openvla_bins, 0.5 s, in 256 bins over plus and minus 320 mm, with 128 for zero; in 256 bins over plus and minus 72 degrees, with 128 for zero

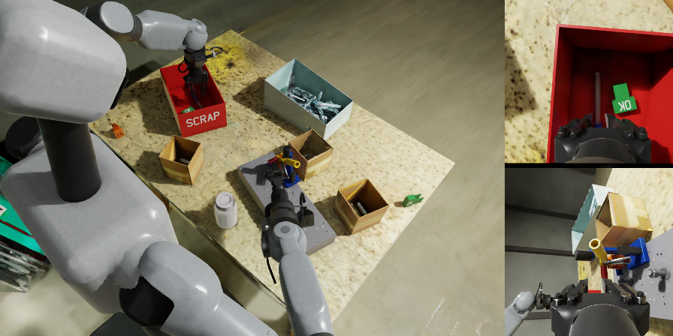R 70 1 1119, -4 -60 80, 14 79 60, 27. L -213 -280 1463, -2 59 80, -88 37 -29, 26. Camera 1045, 0 -61 -79

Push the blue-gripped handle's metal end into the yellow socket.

128 128 128 128 128 128 81 128 133 135 128 129 129 67
